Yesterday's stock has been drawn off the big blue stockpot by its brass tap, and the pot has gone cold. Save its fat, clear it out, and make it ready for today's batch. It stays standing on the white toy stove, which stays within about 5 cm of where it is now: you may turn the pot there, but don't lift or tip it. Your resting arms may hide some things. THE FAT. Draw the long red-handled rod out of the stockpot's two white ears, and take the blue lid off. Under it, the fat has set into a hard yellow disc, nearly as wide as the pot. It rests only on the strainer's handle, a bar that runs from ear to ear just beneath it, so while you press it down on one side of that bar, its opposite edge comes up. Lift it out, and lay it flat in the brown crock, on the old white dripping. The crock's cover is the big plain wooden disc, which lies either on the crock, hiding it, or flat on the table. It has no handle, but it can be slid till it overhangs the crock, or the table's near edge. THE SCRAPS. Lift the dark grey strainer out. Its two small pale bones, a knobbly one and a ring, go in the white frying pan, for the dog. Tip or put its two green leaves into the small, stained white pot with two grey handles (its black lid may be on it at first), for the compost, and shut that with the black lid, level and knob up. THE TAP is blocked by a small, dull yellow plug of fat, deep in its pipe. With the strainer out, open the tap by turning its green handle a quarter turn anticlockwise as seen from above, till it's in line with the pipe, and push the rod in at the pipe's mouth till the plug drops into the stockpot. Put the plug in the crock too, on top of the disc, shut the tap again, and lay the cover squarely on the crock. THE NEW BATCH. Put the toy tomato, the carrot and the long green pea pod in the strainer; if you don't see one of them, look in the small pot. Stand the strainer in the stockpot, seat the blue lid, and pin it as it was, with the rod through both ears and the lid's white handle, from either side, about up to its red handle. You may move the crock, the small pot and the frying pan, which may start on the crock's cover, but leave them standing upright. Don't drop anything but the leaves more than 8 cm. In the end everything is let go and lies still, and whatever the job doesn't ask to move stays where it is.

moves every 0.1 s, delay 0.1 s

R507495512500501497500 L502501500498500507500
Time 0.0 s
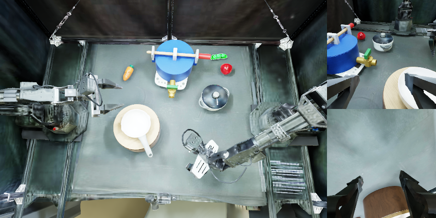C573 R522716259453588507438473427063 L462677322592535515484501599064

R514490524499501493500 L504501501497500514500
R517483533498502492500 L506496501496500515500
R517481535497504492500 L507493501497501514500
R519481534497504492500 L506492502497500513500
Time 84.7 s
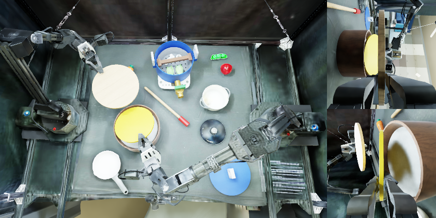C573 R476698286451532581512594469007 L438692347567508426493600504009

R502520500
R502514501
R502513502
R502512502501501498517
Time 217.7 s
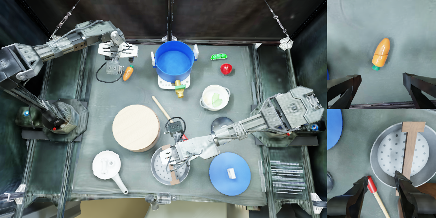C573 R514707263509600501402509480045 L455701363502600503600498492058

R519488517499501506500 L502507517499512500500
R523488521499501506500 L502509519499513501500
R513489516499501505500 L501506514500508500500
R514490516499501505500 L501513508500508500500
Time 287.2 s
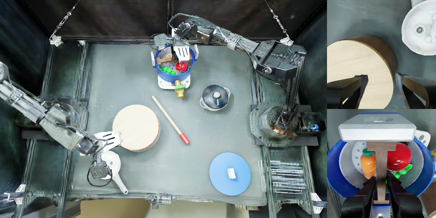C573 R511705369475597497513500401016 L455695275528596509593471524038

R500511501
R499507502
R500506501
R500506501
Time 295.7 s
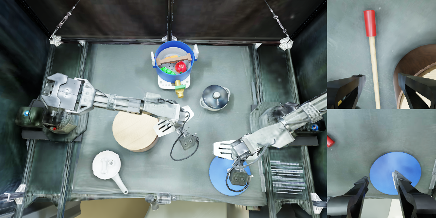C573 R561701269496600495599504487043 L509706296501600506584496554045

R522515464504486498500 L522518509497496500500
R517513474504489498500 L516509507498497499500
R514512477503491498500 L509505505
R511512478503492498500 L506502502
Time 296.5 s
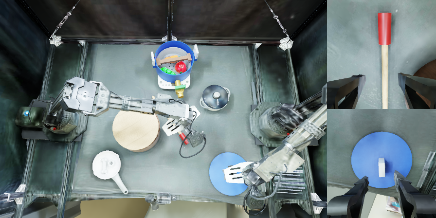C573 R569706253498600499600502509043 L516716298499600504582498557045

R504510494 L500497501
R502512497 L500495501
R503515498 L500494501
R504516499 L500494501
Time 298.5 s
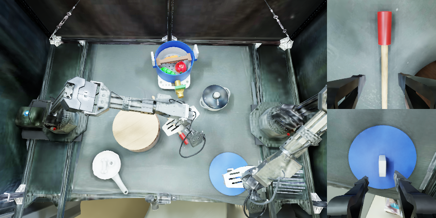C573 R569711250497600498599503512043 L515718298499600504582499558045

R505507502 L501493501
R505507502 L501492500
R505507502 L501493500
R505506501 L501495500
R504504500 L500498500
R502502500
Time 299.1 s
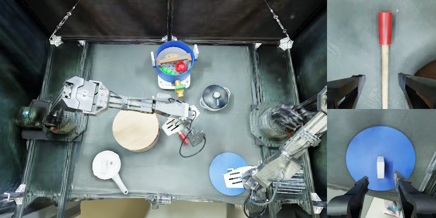C573 R570712250498600500599502512043 L516716298500600504582498558045

hold
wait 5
L507500489
L513501478
L519503468
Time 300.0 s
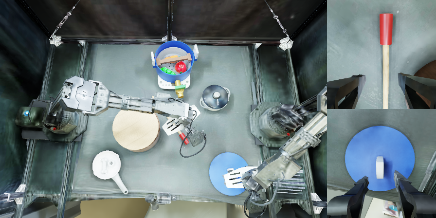C573 R571713250498600500599502512043 L517715297501600503581497558045

L520509461
L516514468
L510519477
L505522489
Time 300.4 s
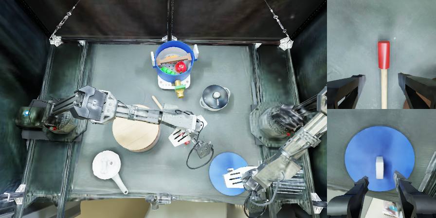C573 R571713250498600501599502512043 L522715287501600503582497557045

L503523494
L502524496
L500527497
L498528496
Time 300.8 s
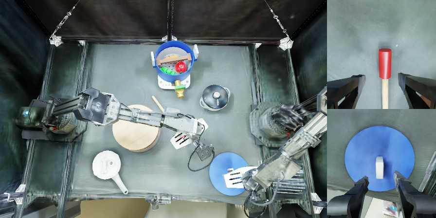C573 R571713250498600501599502512043 L524720286502600503582496557045

L497528497
L497524496
L497521497
L497520497
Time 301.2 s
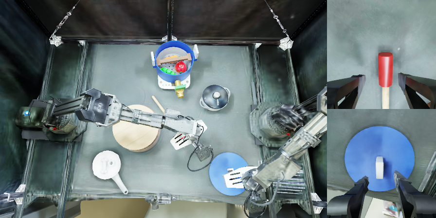C573 R571713250498600501599502512043 L524725286502600503582496557045

L497520497
L497518497
L497518498
L497519497
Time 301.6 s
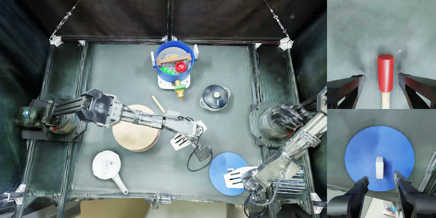C573 R571713250498600501599502512043 L524728286502600503582496557045

L497519498
L497517497
L497514497
L496512498500499502460
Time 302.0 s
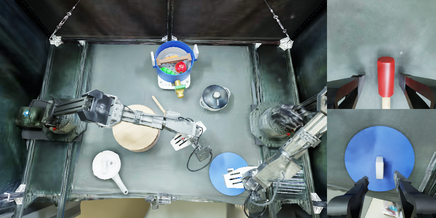C573 R571713250498600501599502512043 L524730286502600503582496557045

L496512497500500502460
L496511499501499503468
L497511499501499503478
L497511499501500502479
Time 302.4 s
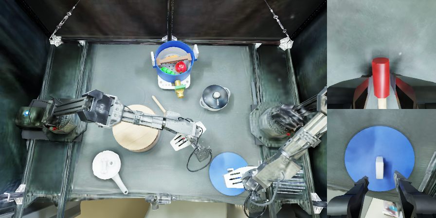C573 R571713250498600501599502512043 L524730285502600503582497557022

L497511498501500502479
L497511498
L497511498
L497511498
L497511498
L497511498
L497511498
L497511498
L497511498
R500512501 L497498498
R501525501 L497486498
R501528502 L498472498500498502490
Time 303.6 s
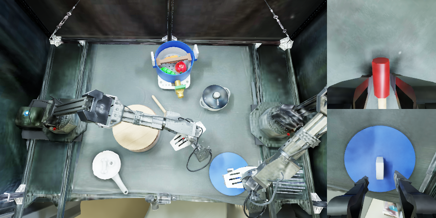C573 R571715250498600500599502512043 L523730286501600504582497557022

R501525502 L502460497
R501521502 L503457497499497498490
R500517502500500499477 L504452497499496497490
R500515502500500499477 L504448498499496497490
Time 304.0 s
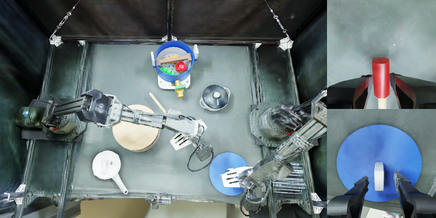C573 R571723250498600500599502513038 L523721286498600504580499559022

R500514503500500500487 L503447498500496497490
R501513503 L499448500500492498490
R501512503 L496448502500489498490
R500510503 L495454503500489497490
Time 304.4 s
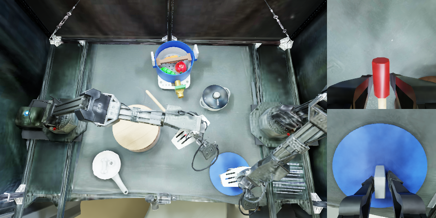C573 R571727250498600500599502513020 L522707286497600504576499565022

R501507503 L491463507500485497490
R501506502 L486469509500481497490
R501506503501500499480 L482477513499478498490
R500506503501500499480 L480485516500476498490
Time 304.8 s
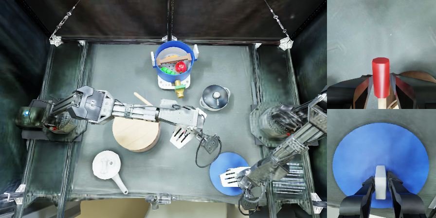C573 R570727250497600499599503513018 L519696288498600504562498579022

R501506504501500499485 L479491516500476499490
R502507504501500499485 L479494515500477499490
R502507504501500499485 L479496515500477499490
R501506503 L480496515500477499490
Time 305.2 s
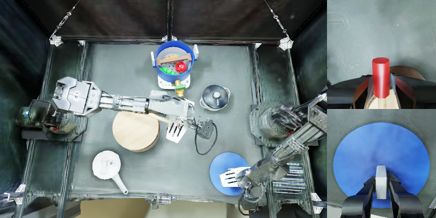C573 R570727250497600499599503513016 L511694295498600503536498593022

R501506503 L480496516500477499490
R501506503 L479496515500477499490
R502506504 L479497514500477499490
R501506504 L479497515500477499490
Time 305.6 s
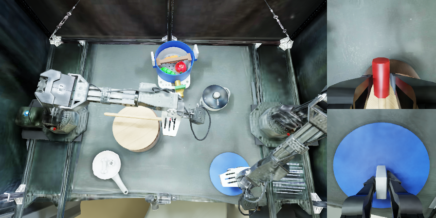C573 R570727250497600499599503513016 L503693300497600503508497600022

R500492505 L479498515500476500490
R500478507 L479499515500476500490
R496470515 L482499513500480500490
R488464519 L485500511500483500490
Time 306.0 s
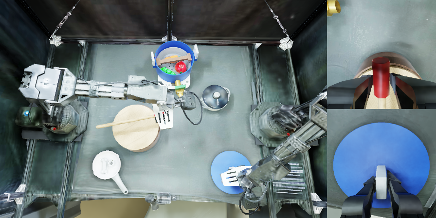C573 R572724252499600501599501513016 L495693306497600502480497598022

R483463523 L487500510500485500490
R486473517 L491500507500489500490
R487473517 L491500508500489500490
R486471520 L489501508500488500490
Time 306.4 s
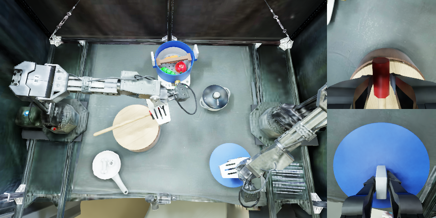C573 R568715259499600501599501513016 L491692309497600501464498593022

R484465525 L487501509500486500490
R487472519 L490501508500489500490
R487473519 L490501508500489500490
R486470521 L490501508500487500490
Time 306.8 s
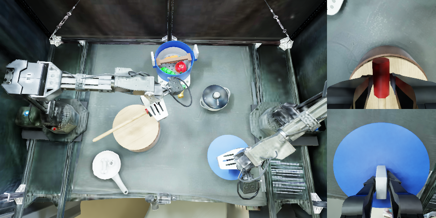C573 R565706266499600501599501513016 L486692312498600501451498587022

R485466525 L488501510501486501490
R487473520 L491501508501489501490
R488473519 L490502508500489501490
R486470521 L489502509500488501490
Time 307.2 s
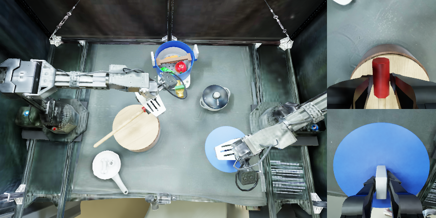C573 R561697273499600501599501513016 L482692314498600500439498579022

R484466525 L487503511500486501490
R488473520 L490502508500489501490
R487476523 L490503507500489501490
R485476527 L489503508500487501490
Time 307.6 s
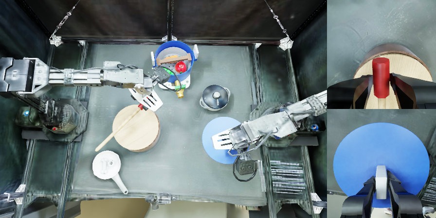C573 R557688281499600501599501513016 L478692317498600500428498570022

R482475533 L487503510500485501490
R486480526 L490503508500489501490
R485486526 L490503508500489501490
R483489531 L490503507500488501490
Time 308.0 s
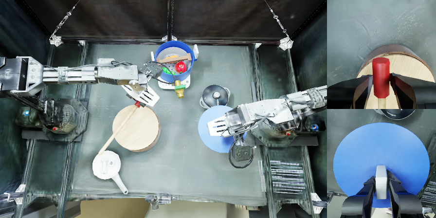C573 R553682290499600500599501513016 L474692320498600499419499558022

R480490538 L488503509500486501490
R485493530 L490503508500489501490
R484495529 L490503508500489501490
R482496531 L489504508500487502490
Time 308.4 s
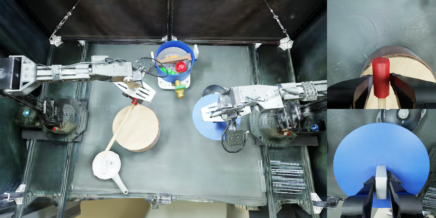C573 R547680301499600500599501513016 L470691322499600499411499546022

R481497538 L487504509500485502490
R485497532 L490504508500489502490
R485496531 L490504508500489501490
R482496533 L488505509500488502490
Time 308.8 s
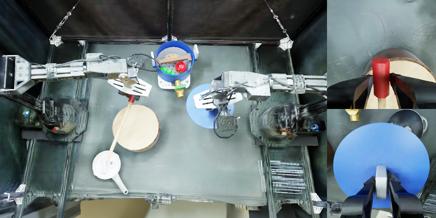C573 R542680312499600499599501513016 L465691324499600499405499533022

R481497538 L487504509500486502490
R485497532 L490504507500489502490
R485497532 L490504507500489502490
R483496534 L489505509500487502490
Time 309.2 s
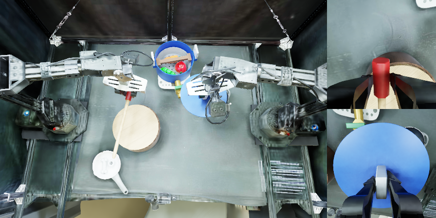C573 R537680322499600499599501513016 L461691326499600498402500519022

R481496539 L487505510500485502490
R486495532 L489505509500489502490
R487496532 L489505508500489502490
R484495534 L488505508500488502490
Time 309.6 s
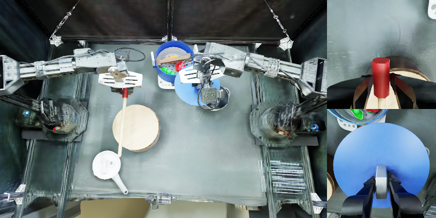C573 R531680333499600499599501513016 L457691328500600498400500504022

R482495540 L487505510500486502490
R487495532 L490505508500489502490
R487495532 L489506508500489502490
R485494534 L488506509500487503490
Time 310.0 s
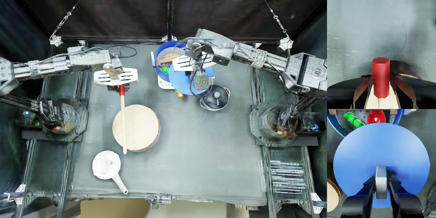C573 R526680344499600498599501513016 L453691331501600498401500490022

R483494540 L487505510500485503490
R488494533 L489505508499489503490
R488493533 L489505508499489502490
R485492536 L487506508499488503490
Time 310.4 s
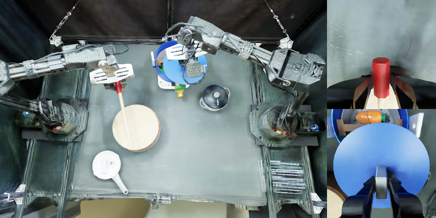C573 R520681355499600498599501513016 L449691333501600498403501476022

R484493541 L486506509499486503490
R490492534 L489506507499489503490
R490496532 L486506509499486503490
R487500534 L482506511499481503490
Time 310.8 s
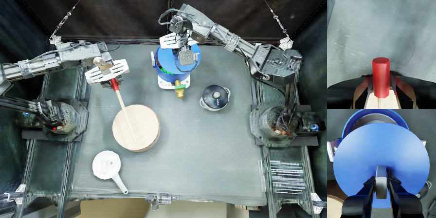C573 R515681366499600498599501513016 L445691335502600498408501462022

R491499527 L485506509499485503490
R499502517 L484506510499485503490
R501505508 L482506511499481503490
R502504504 L478506514499477503490
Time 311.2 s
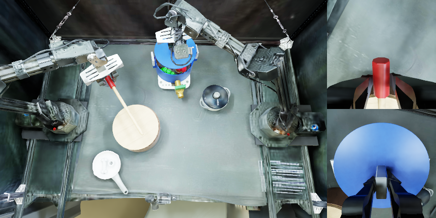C573 R512685373500600498599501513016 L439691337502600498417501444022

R503496503 L477506515499477503490
R503490503 L477506514498477503490
R503487503 L477506514498476503490
R503487503 L477507513498476503490
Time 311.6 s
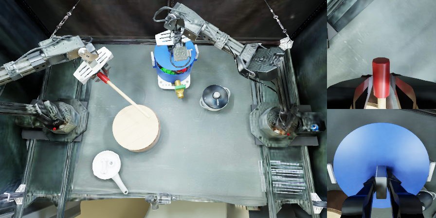C573 R511689373500600497599501513016 L432690341503600499436502423022

R503487503 L477507513498477503490
R503487503 L477507513497477503490
R503487503 L477506513497477503490
R503487503 L477506513497476503490
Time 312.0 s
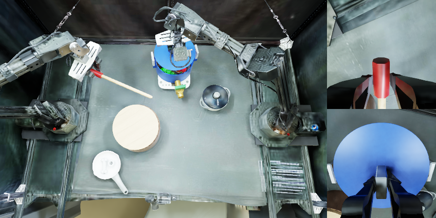C573 R511689373500600497599501513016 L424691345504600500461502408022

R503487503 L477507513497476503490
R503488503 L477507513497476503490
R503489502 L477507513497477502490
R502493501 L477510513497477502490
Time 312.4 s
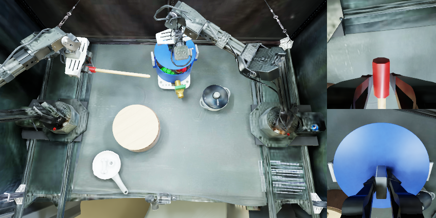C573 R512687374499600498599502513016 L417690349504600501489501401022

R501496501 L477512512497477502490
R501497500 L486511508497485502490
R501496500 L495515505497491502490
R501497500 L502519503496494502490
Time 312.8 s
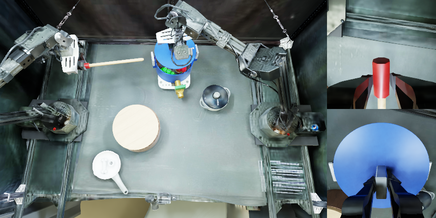C573 R512687374498600498599502513016 L412692352504600502512501401022

R501496500 L503521502496495503490
R501496500 L503520501496497503490
R501496500 L505515500496499503490
R501497501 L506511500496500503490
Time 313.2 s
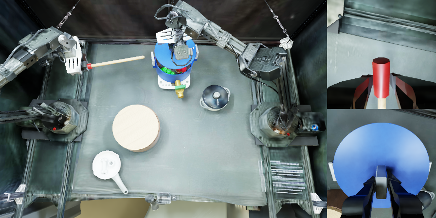C573 R512687374498600498599502513016 L413696353505600502518501402022

R501496500 L507509500496500503490
R501496500 L508507502497500502490
R501497501 L509506503498500502490
R501497500 L506505502498500502490
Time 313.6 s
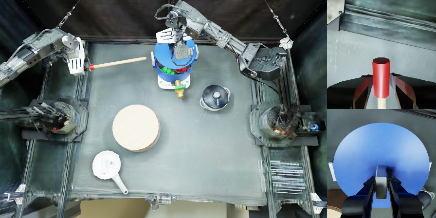C573 R512686374498600498599502513016 L415697353504600501518500402022

R501497501 L505505502497500502490
R500496501 L502504502497500502490
R501497501 L501505502497500502490
R501497501 L501505502498500502490
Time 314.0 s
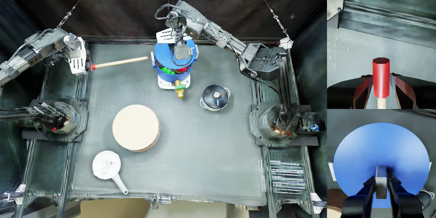C573 R512686374498600498599502513016 L416697353504600501518500402022

R500496501 L501505501497500502490
R500497501 L501505502498500502490
R500496501 L502505501498500502490
R500496501 L502505501498500502490
R500496501 L501505501497500502490
R500496501 L501505501497500502490
R500497501 L501505501497500502490
R500496501 L501505501497500502490
R500497501 L500505502497500502490
R500497500 L501505501497500502490
R500497501 L501505501498500502490
R500497500 L501505501498500502490
R500497500 L500505502497500502490
R500497500 L501505501497500502490
R500498500 L501505501498500502490
R500498500 L501505501497500502490
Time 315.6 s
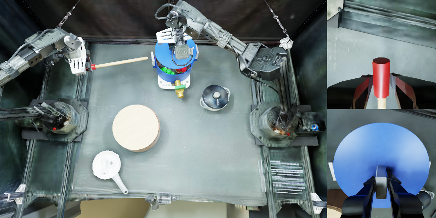C573 R512686374498600498599502513016 L416697353504600501518500402022

L501505502498500502490
L501505501498500502490
L501505502498500502490
L500505501497500502490
L500505501497500502490
L501505501497500502490
L501505501497500502490
R499504499 L501505501498500502490
R499509499 L501505502498500502490
R498515499 L500505501497500502490
